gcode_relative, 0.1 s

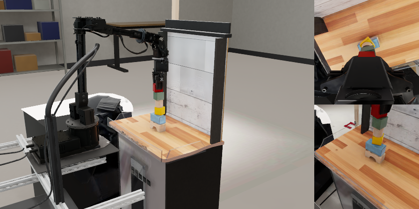R 305 25 171, 0 -1 -100, -33 -94 1, 28. Camera -335 -896 445, 54 79 -30, 82 -57 0

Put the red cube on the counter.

G91 G1 X-0.7 Y-0.9 Z11.0 A0.1 B0.3 C0.1 S0.0
